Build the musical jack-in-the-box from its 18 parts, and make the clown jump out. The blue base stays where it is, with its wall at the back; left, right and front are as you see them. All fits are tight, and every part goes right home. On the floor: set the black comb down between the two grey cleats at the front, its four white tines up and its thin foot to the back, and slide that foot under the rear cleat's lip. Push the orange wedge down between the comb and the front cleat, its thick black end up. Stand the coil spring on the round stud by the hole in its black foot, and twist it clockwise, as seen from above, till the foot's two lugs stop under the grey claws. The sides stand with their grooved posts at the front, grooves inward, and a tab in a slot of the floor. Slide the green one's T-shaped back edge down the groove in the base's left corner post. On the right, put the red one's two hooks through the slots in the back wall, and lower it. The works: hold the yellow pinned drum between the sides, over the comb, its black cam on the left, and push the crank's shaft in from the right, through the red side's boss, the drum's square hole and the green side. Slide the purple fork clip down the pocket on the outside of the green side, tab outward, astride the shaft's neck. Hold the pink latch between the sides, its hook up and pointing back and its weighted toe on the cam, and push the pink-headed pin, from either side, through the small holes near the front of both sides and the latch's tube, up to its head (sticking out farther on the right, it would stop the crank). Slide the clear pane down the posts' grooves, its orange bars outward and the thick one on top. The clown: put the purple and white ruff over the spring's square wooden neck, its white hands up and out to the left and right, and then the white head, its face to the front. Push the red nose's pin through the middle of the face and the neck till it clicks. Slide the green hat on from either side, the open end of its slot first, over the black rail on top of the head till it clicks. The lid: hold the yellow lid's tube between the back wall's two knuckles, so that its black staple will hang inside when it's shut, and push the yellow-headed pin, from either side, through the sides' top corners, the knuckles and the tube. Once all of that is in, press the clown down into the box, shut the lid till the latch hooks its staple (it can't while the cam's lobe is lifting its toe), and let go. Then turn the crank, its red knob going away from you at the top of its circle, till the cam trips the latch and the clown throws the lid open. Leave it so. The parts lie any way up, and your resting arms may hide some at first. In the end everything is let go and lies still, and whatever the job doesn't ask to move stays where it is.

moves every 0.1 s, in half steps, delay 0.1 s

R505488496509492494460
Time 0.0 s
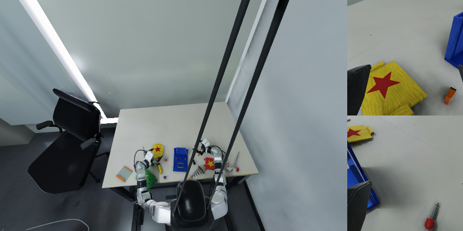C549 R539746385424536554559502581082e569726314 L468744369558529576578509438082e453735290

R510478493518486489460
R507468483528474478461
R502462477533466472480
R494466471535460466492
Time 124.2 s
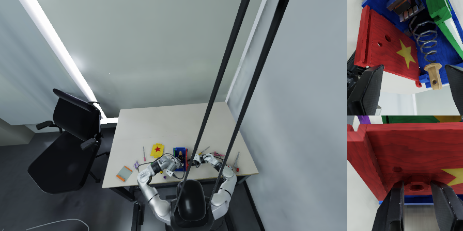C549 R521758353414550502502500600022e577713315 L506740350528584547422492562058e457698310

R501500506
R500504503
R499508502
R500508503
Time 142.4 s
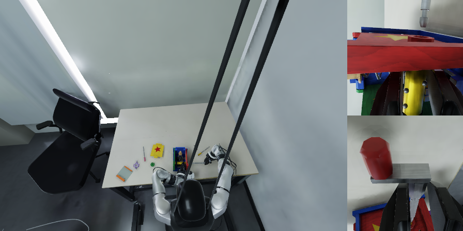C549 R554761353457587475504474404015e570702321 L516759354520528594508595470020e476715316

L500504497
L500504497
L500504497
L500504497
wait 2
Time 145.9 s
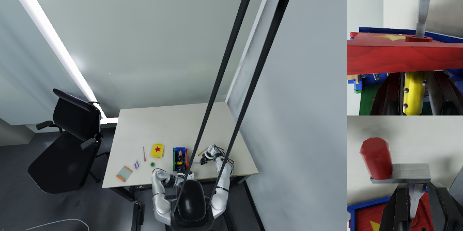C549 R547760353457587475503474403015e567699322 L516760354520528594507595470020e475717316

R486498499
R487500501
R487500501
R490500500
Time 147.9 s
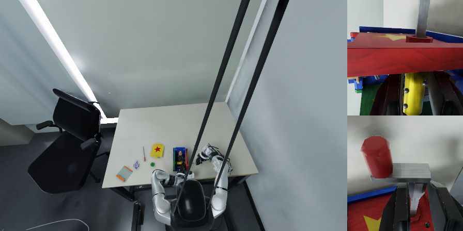C549 R539761352458588475502474404015e563697323 L516760354520528594507595470020e474718315

R493498503
R494498501
R496498502
hold
hold
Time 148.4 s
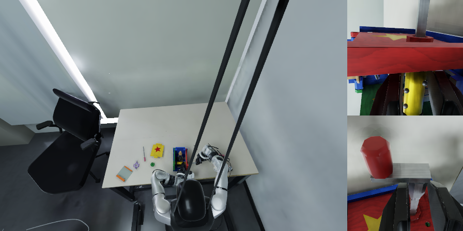C549 R538760353458587475502474404015e562697323 L516760354520528594507595470020e474718315

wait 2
R487500501
R476500500
R467500501
R468500499
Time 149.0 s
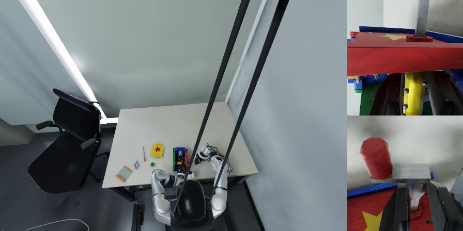C549 R535760353457587476502474403015e561697323 L516760354520528594508595470020e474718315

R470500498
R473500500
R483502500
R491500499
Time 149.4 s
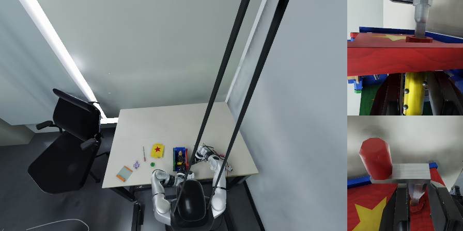C549 R529760353457587476503474403015e558697324 L516760354521528594508595470020e474718315

R496500499
R493502500
R493502500
R490500500
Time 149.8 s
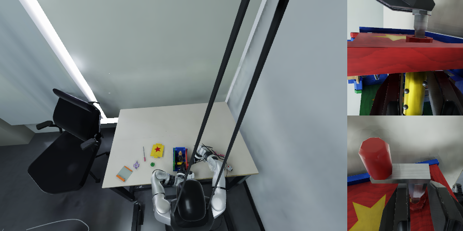C549 R528760353457587476502474403015e557697324 L516760354520528594507595470020e474718315

R488500499
R486500499
R486500499
R484500498
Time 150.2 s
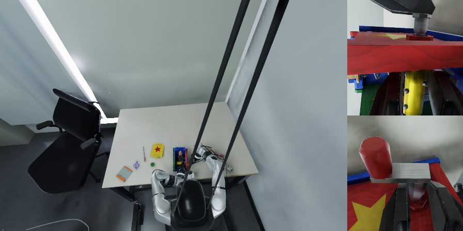C549 R527760353458587476501474404015e556697324 L515760354520528594507595470020e474718315

R483500500
R491500499
hold
hold
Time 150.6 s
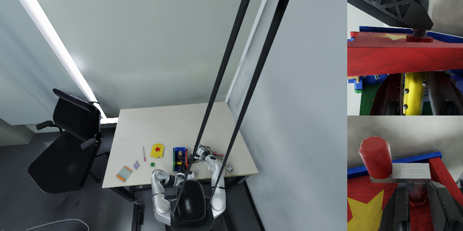C549 R524760353457587476502474403015e554697324 L516760354520528594507595470020e474718315

hold
R498500499
R496500499
R493500500
R490500500
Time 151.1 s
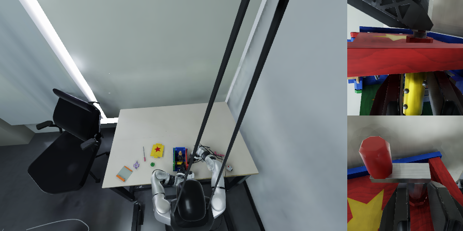C549 R524760353458587476502474404015e554697324 L516760354520528594507595470020e474718315

R490500500
R492500501
R493498500
R493498500
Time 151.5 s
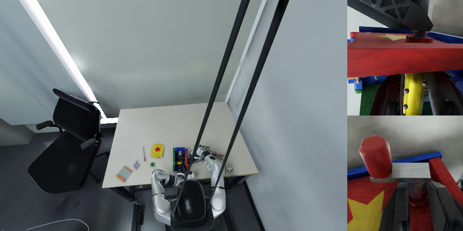C549 R524760353459588475501473404015e554697324 L516760354520528594507595470020e474718315

R493500500
R493498500
R493498500
R493500500
R496500499
R496498499
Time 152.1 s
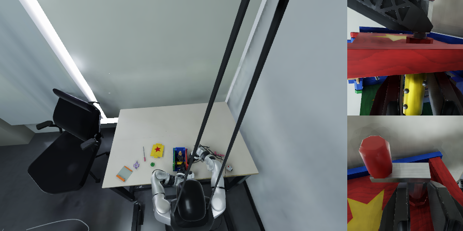C549 R523760353458588476501474404015e554697324 L515760354520528594507595470020e474718315

hold
hold
hold
L502500501500500500514
L502500501500500500508
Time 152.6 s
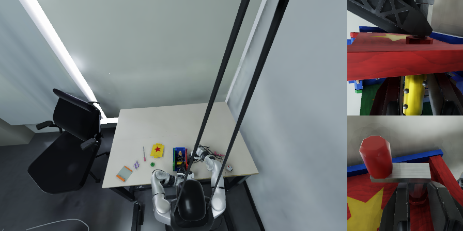C549 R523760353458587476502474403015e553697324 L516760354520528594508595470022e474718315

hold
L498504499
hold
hold
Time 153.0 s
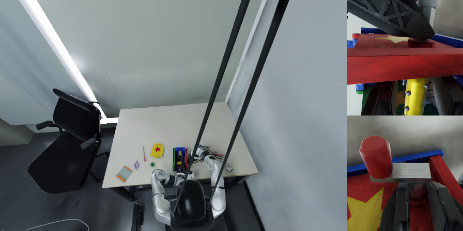C549 R523760353458587476502474403015e553697324 L516759354520528594508595470029e474718315

hold
L497502498
R499500502 L495504496
L495500489
L495496484
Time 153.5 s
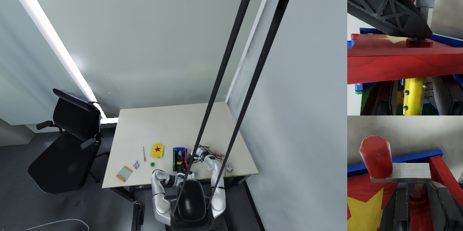C549 R523760353458587476502474403015e553697324 L516760354520528594507595470029e474719315

R500500500500500500514 L492494477
R503502500500500500509 L491494471
R509494501 L492486474
R514486505 L492478480e483514490
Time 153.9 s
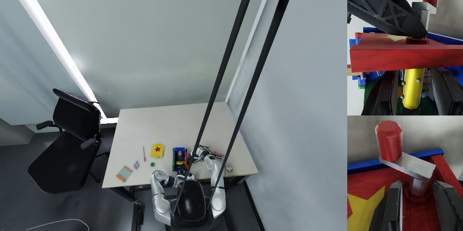C549 R522760353457587475503474403025e553697324 L515758350521528594508595470029e472719314

R521472508 L485464487493500500500e470498493
R534464515499506494500 L481448491490504497500
R542464506499508494517 L476422492480508493500
R547468497502512494517 L471412486470512490500
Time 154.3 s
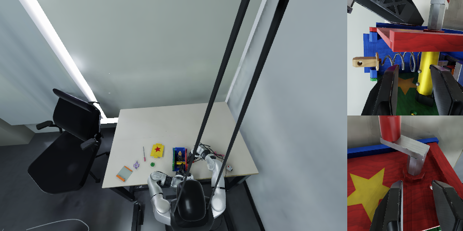C549 R523754354455586475505475403028e555693324 L513751348522531592508594466029e466716313

R556458481503518492509 L461430486456516485500
R560452469505522494500 L457456488447522481500
R551462443507532493500 L456472495446526478500
R539478419509540494500 L461476499449528478500
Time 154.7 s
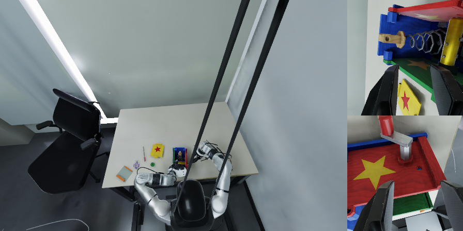C549 R530742352453587486495481402040e564682319 L503739348530552580514581443029e452698305

R503502408506544495500 L463486500448528480500
R477524406505544494500e546484457 L454484509450526481500
R454538420505542494500e517500487 L454494516451522482500
R441536432506538495500 L454500523451520482500
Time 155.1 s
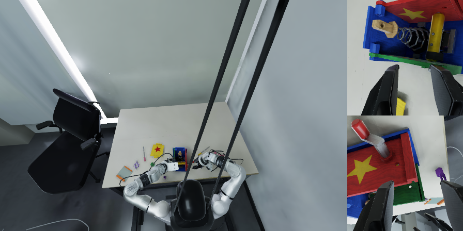C549 R528739340451587507470490405040e573673309 L496737348549569554512556418029e443694293

R430536444505532496500 L456510527450518481500
R428534453504530498500 L456514530451514479500
R423532464503524500500 L456512533451512479500
R421530470503520500500 L453510535451510479500
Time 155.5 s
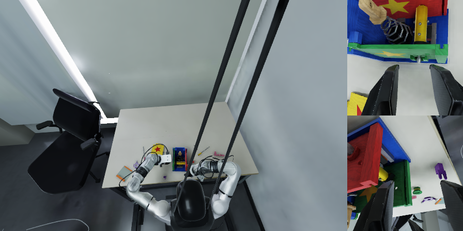C549 R514744331455587520455497411040e567673313 L490740351561576523504526403029e446697299

R422528478503520500500 L458506531460508481500
R419526478501518498500 L466498527471506482500
R419524488503518500500 L468488521487498488500
R419524493503516500500 L475486514497492493500
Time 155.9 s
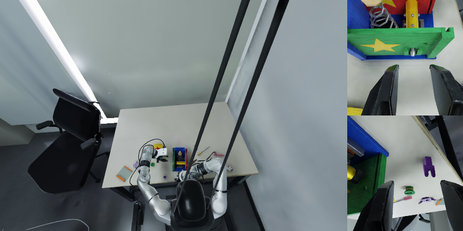C549 R498749325457587526448499415040e551677318 L486744354569572497496500400029e456704310

R433522501500512500500 L480486508502492497500
R446518506500510500500 L492490504
R475510507500506500500 L496492505
R495508504 L496492505
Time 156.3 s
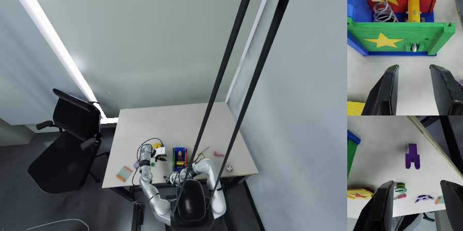C549 R485752324458586529444500417040e539681319 L484743355570572498498499400029e458706311

R508506503 L498494503
R509506501 L496496502
R509506501 L496498502
R509506501 L496498502
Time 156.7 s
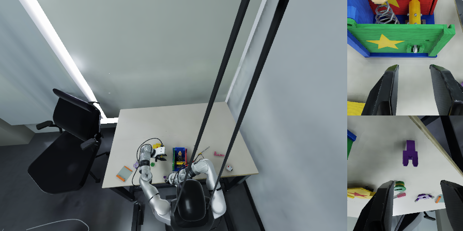C549 R484752325457585530443500418040e537682319 L484742355571571499498500400029e458705311

R507506500
R504504501
hold
hold
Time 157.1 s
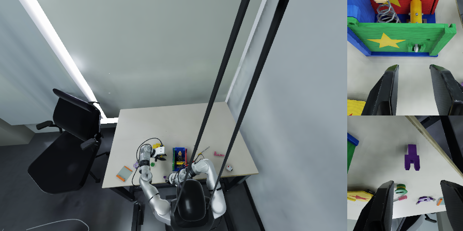C549 R485753325458586529443500418040e538683319 L483742356571571499499500400029e458705311

hold
R494514505500504500495
R489530509500508500495
R484540515500512500500
R485540521502512501500
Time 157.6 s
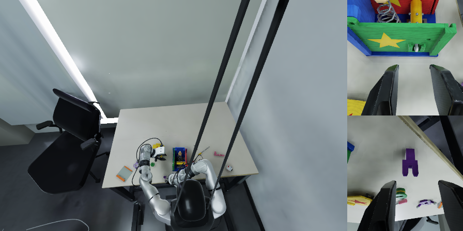C549 R484756325459587529441499419036e536685320 L483742356571571499499500400029e458705311

R486532519502508501500
R490524517
R489520515
R489522512
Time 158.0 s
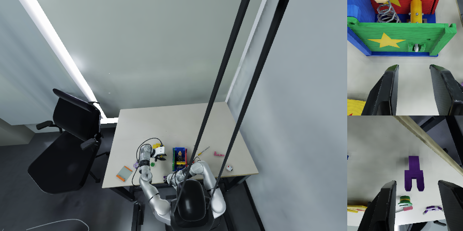C549 R482762327461587531437499422036e533691320 L483742356571571499499500400029e458705311

R493520510
R494518508
R498510506
R498506503
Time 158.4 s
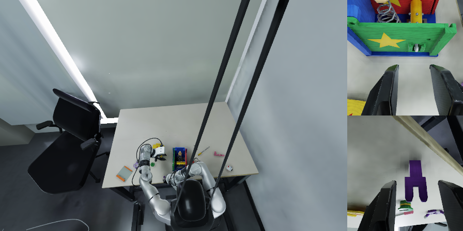C549 R480765328461586531437499422036e531693320 L483742356571571499499500400029e458705311

R500502503501500498472
R500502503501500498472
R501502498501500498485
R501502498500500500489
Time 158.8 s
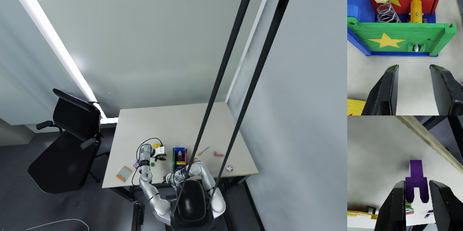C549 R480765329461586532437500422019e531694320 L483742356571571499499500400029e458705311

R501502498500498500489
R501502498500498500489
R501494498
R501486498
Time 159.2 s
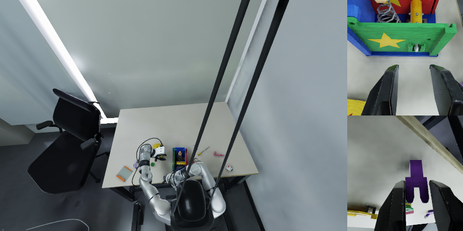C549 R480765329460586532437500422019e531693319 L483742356571571499499500400029e458705311

R501474498
R499462502
R497458500
R497458498
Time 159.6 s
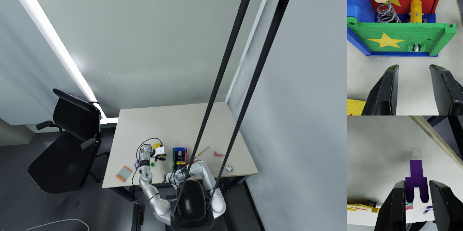C549 R481761329461586532438501421019e532690319 L483742356571571499499500400029e458705311

R495472496
R495486496
R497494498
R496494499
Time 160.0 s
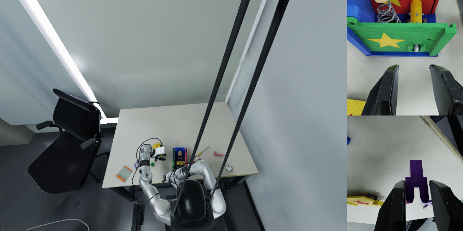C549 R481758329461586531438501421019e533687319 L483742356571571499499500400029e458705311

R496494499
R497494500
R497494500
R499496502
R497496500
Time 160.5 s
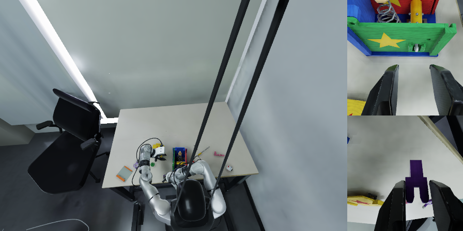C549 R480757329460586531438500422019e533687319 L483742356571571499499500400029e458705311

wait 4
R503502502492510501490 L500500500500500500495
R504504501483520503490 L500500500500500500495
R508506499470534503490
R509508494460542503490
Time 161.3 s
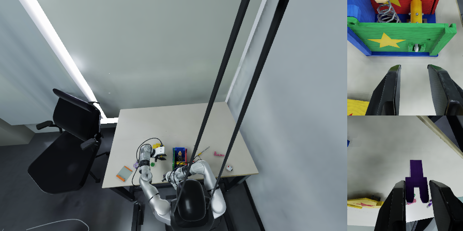C549 R481757329462588529432495427019e534688320 L483742356571571499499500400024e458705311

R510506490454546506490
R511502485451546506490
R510498483449546505490
R510496480448544507490
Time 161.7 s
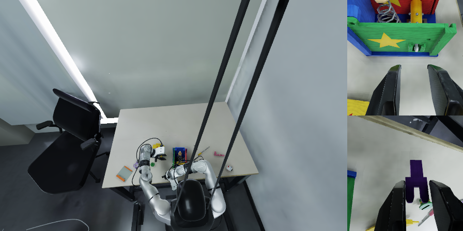C549 R483758328466593516415477452019e537691321 L483742356571571499499500400024e458705311

R508494479447542508490
R508490479447540508490
R505484479444538509490
R505480479444538509490
